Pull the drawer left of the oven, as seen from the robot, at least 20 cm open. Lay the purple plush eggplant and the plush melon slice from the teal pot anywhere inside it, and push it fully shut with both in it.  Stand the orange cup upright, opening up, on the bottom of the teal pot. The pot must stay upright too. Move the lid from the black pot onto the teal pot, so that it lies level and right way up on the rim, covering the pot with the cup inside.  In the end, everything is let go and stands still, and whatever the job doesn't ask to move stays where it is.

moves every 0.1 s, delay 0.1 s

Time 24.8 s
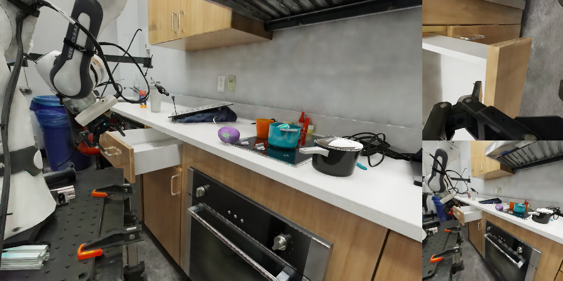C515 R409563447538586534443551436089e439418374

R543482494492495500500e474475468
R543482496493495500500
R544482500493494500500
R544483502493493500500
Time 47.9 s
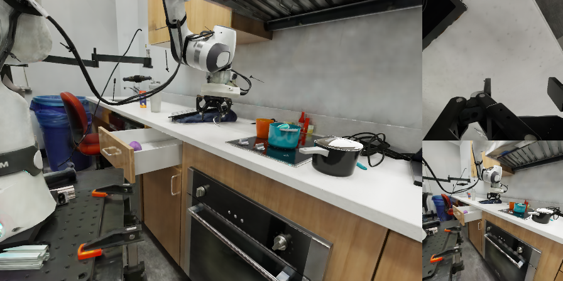C515 R498539469492594533400494495069e457423354

R550490498495510500500
R541493501497508500500
R542493501497508501500
R544494501496508501500
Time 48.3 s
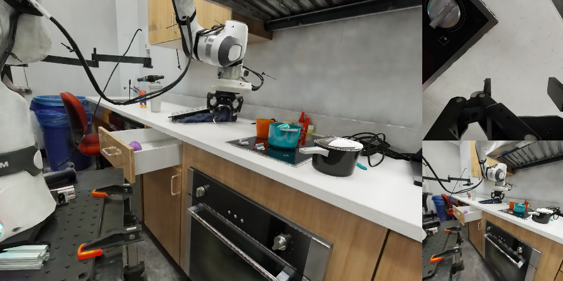C515 R509537465494596529400494502069e458424355

R550494499496509501500
R541497503497508501500
R543498502497508501500
R546498500497508501500
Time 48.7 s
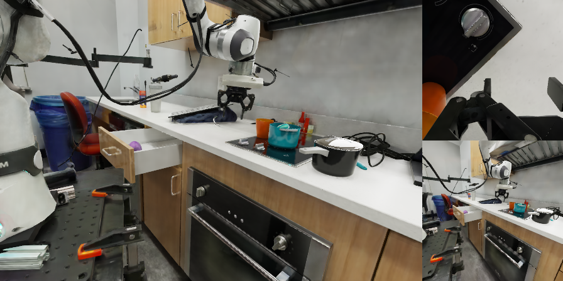C515 R520534462496597525401493508069e459425356

R552497498496509501500
R544499500497507500500
R546500499497508500500
R548501498496508500500
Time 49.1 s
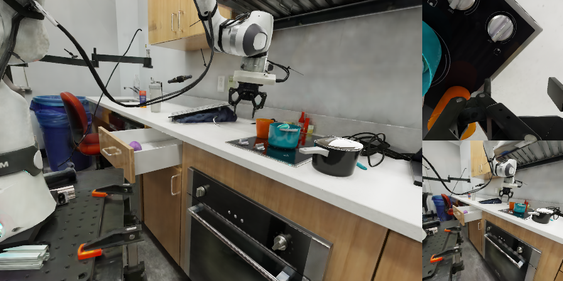C515 R530531459496598522401492514069e462428357

R554500495495509499500
R546502498496508499500e514524518
R547503496496508499500
R549503495495509499500
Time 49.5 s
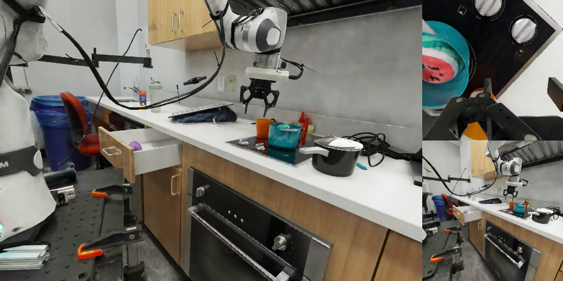C515 R541529455496598519402493520069e464432359

R552501493495510499500
R545503496497508499500
R543505496497508498500
R540507496497508498500
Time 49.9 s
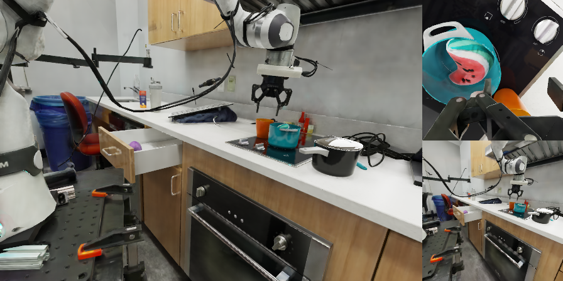C515 R551527452497599516404493526069e467436362

R539508495496508498500
R536508496496507498500
R532509497496506498500
R529509497496506497500
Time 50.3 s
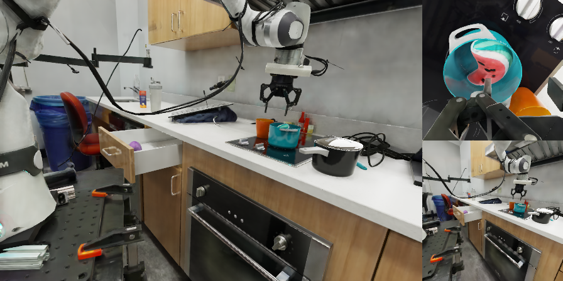C515 R558527450498599515405493531069e469441363

R526510498496505497500
R524510497496505497500
R523509497497505497500
R523509497497505497500
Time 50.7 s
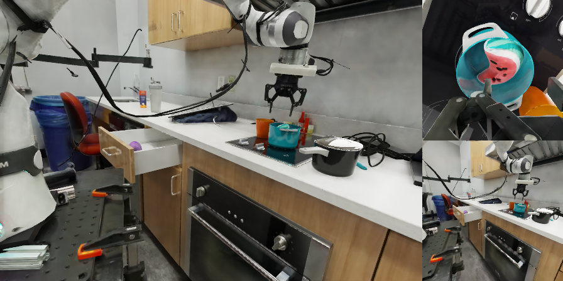C515 R562526449498599514406494533069e470444365

R522509496496505498500
R519510497496504498500
R517510499497504498500
R515511500497503497500
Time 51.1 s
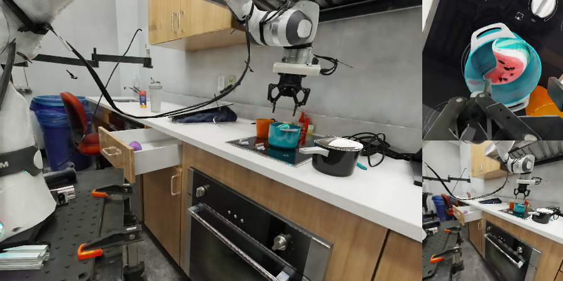C515 R565526448498599513406494535069e471446366

R514511499497503497500
R513510499497503497500
R513510499497503497500
R511508500498503498500
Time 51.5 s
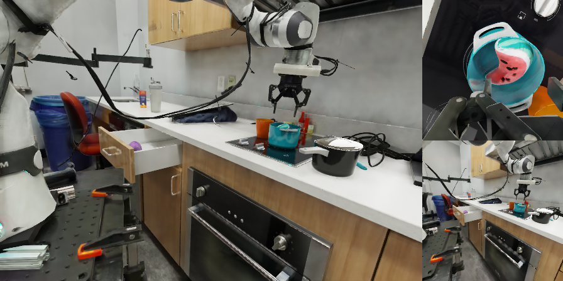C515 R566527448499599512407495535069e472447367

R509505500499502498500
R506500500
R504498499
R501497499
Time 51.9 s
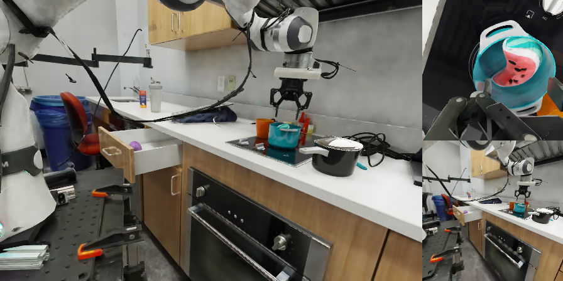C515 R568529448501599511407497537069e472450368

R500498499
R498499499
R498500499
R498500499
R498500499
R498500499
R498500499
R498500499
R498500499
R498500499
R498499499
R499499499
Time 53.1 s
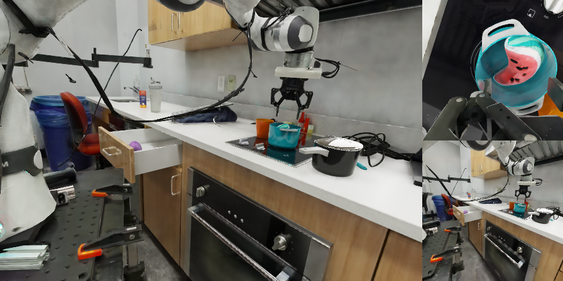C515 R568529448502599511407497537069e472450368

R499498499
R499498499
R497500499500503500500
R495503498500506500500
R495507498500506500500
R497511499500504499500
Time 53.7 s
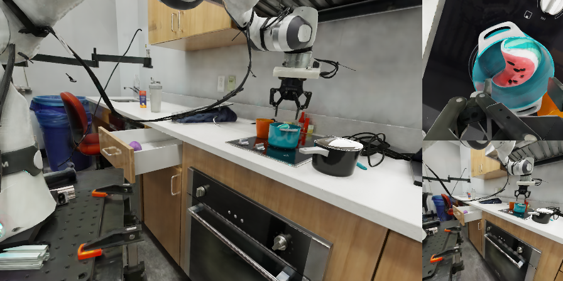C515 R567530448501599510408497540069e472449368

R500514500
R502516501
R503518502
R503519503
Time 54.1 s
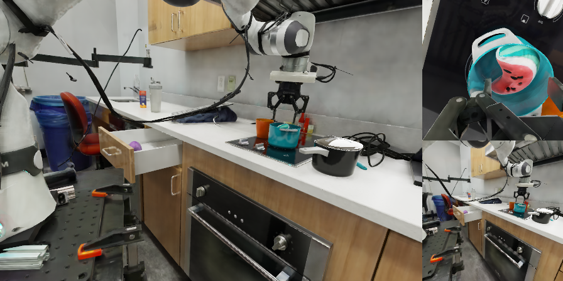C515 R565533447501600509409497541069e472448367

R504521504
R504523505
R505523506
R506522507
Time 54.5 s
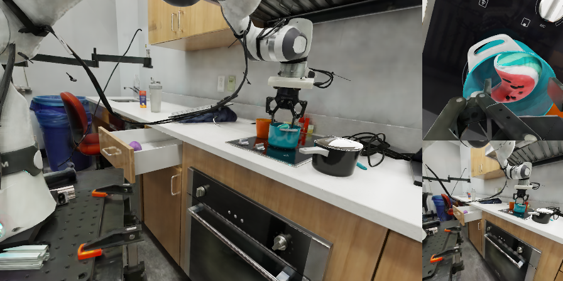C515 R564538447501600509409497542069e472449367

R506520507
R507515507
R507514507
R507513507502501498500
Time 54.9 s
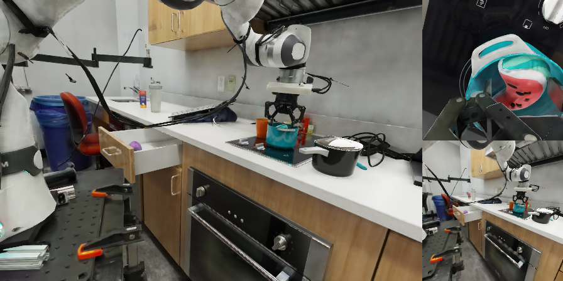C515 R564542447501600509409497542069e473450367

R507514507502501498500
R507516507
R507514507
R507511507
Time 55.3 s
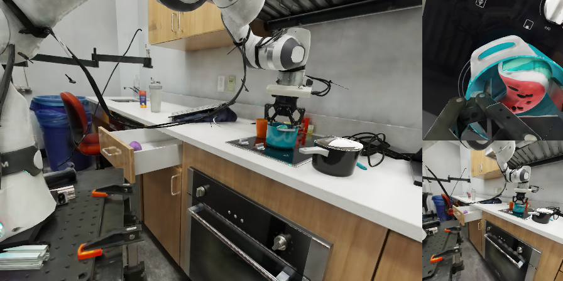C515 R564544447501600509409497542069e473451367

R507509507
R507508507
R506507506
R505505505
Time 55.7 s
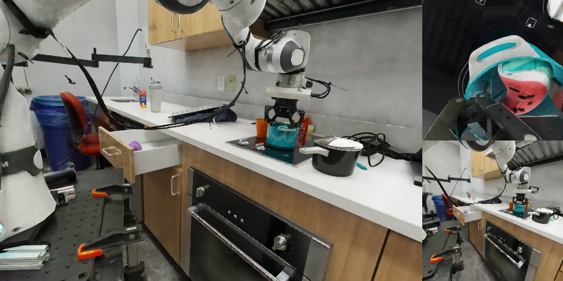C515 R565546448501600510409497542069e473451367

R504502504
R503500502
R503499501
hold
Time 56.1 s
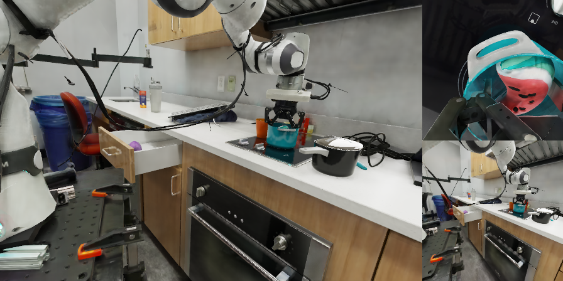C515 R565547449502599510409498542069e474453368

hold
hold
hold
hold
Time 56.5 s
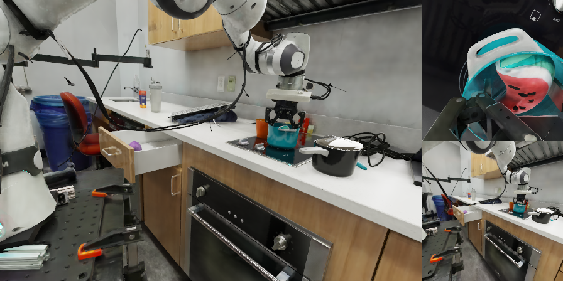C515 R566547449503599511410498543069e474453368

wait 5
R497499500500500501460
R495499501500500501460
R495499501500500501460
R495500500500500501460
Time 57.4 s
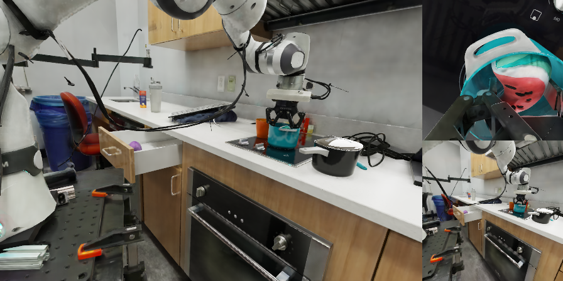C515 R566547449503599511409498542058e474453368

R495500500500500501460
R495500500500500501460
R495500500
R495500500
R496494500498500501490
R497487499497500502490
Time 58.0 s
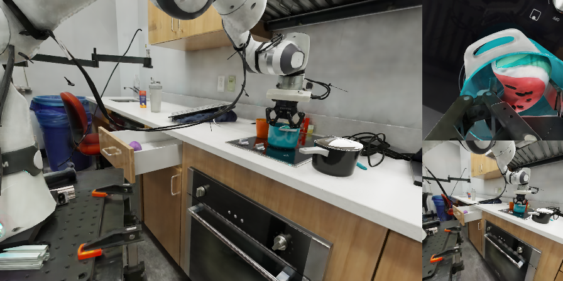C515 R566547450503599511409498542057e474453368

R499477499496500502490
R502468499495500502490
R504460500497500501490
R505456500
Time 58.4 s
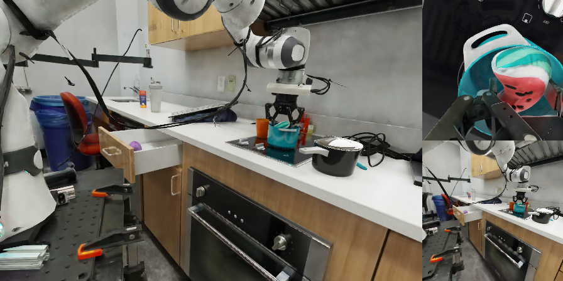C515 R565541449500600507409497542057e473453370

R504453500
R502450499
R501463500
R499476501
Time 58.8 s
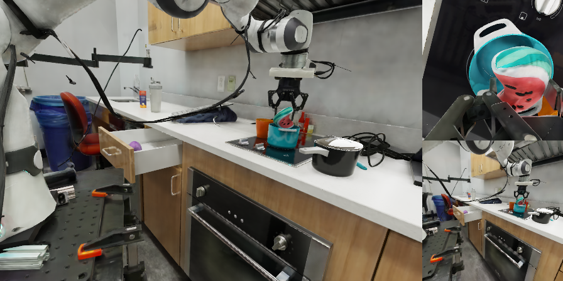C515 R566529449501600505410499543057e472452372

R498489502
R498496502
R498497501
R498497502
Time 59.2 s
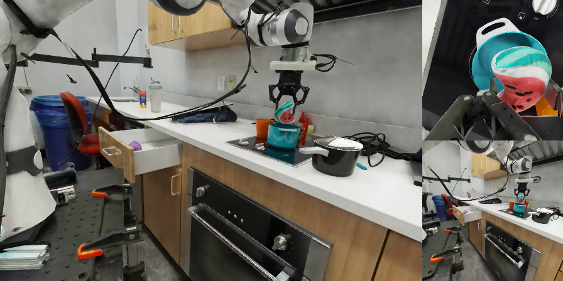C515 R566525449501600504410500543057e471451372

R498497502
R499497501
R500498500
hold
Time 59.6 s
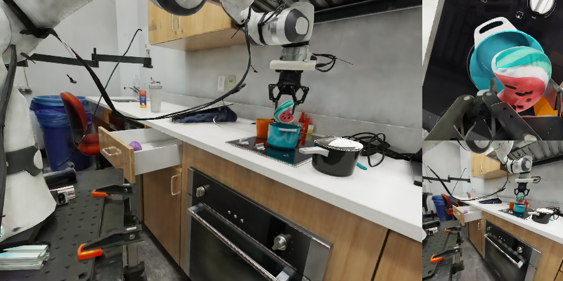C515 R566525450500600505410498543057e471451372

hold
hold
hold
hold
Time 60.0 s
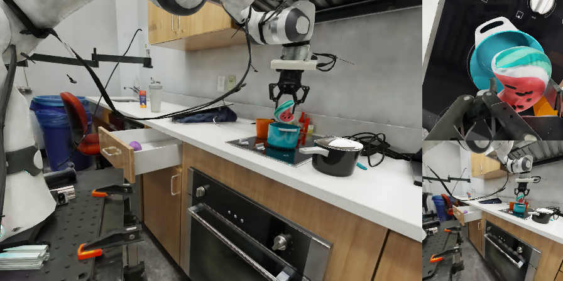C515 R566524449500600506409498542057e471451372

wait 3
R489499507502498500490
R479496514504496499490
R468495521507494498490
R461493522508493497490
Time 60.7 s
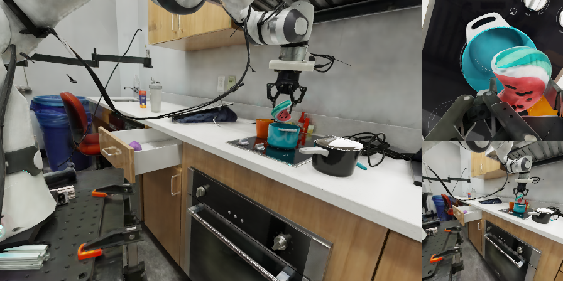C515 R563524453499600509408495540057e471449371

R459492517507493497490
R456495514506493496490
R455498512506493496490
R453500513507493496490
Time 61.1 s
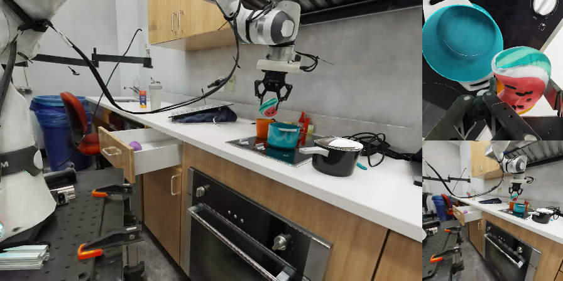C515 R552523462499598518406493533057e468441367

R452502513507493496490
R453503512507493495490
R454504511507493495490
R454504511508494495490
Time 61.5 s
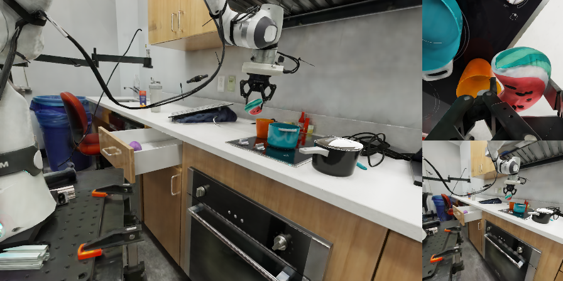C515 R539523470499596526403492524057e464434363

R454504512508494496490
R455503511508493496490
R455502512509493496490
R456502512509493496490e482479493
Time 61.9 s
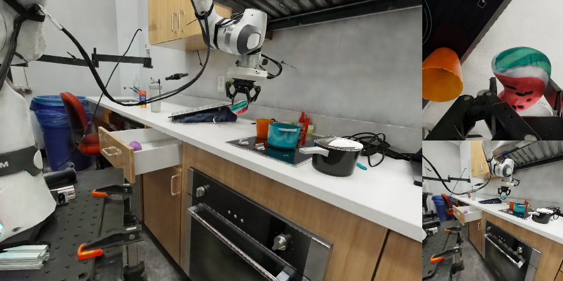C515 R525525477497594535402491516057e461429361

R456502512509493496490e483481494
R456501512509493496490
R456500512510493496490
R457499512510493496490
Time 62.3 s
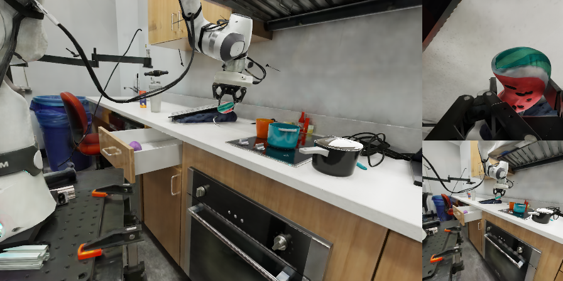C515 R511526483495590544401490507057e459426360

R457500511510493496490
R457501511510494496490
R457501512510494496490
R456502511510493497490
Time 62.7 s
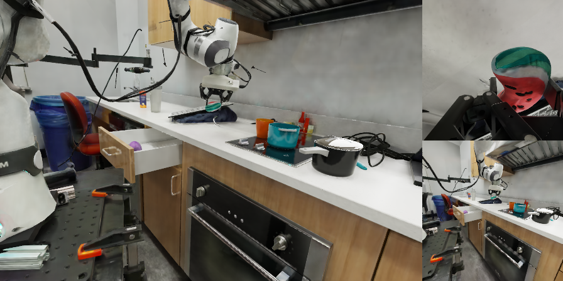C515 R498526489492585552400491499057e458425358

R456503511510493497490
R456504512511493498490
R456507511511493498490
R455509510510493499490
